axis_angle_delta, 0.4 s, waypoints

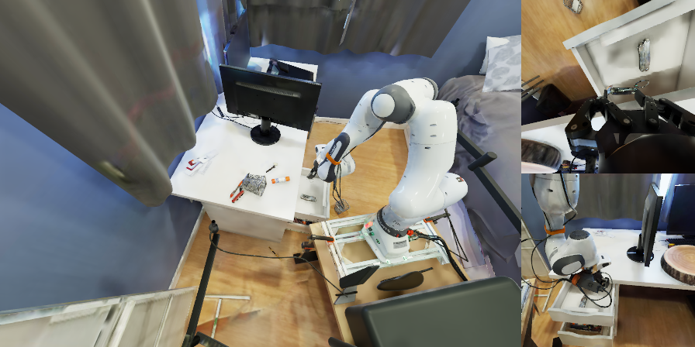R 408 181 -1, 19 16 -97, -73 68 -3, 65. Camera -216 602 1046, 54 -10 -84, -18 -98 0

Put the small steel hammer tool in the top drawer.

position: -1.4 0.5 -7.2; rotation: -0.10 0.32 0.94 6.5; gripper: 2.5
